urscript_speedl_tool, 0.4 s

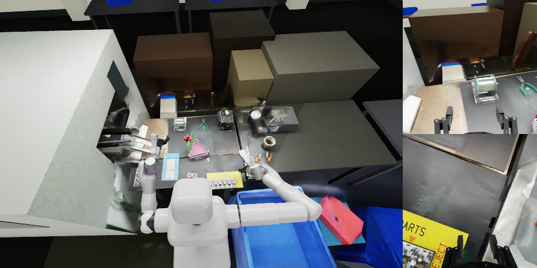R 290 1263 490, -13 89 45, 90 -8 42, 43. L -298 1080 663, 8 26 96, 100 1 -9, 70. Camera 1330, -1 85 53, 100 2 0

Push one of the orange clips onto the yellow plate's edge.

speedl(in_tool([0.014, 0.154, 0.024, -0.54, 0.18, 0.87]), a=5) # right
rq_move(101) # right
speedl(in_tool([0.000, 0.000, 0.000, 0.00, 0.00, 0.00]), a=5) # left
rq_move(0) # left
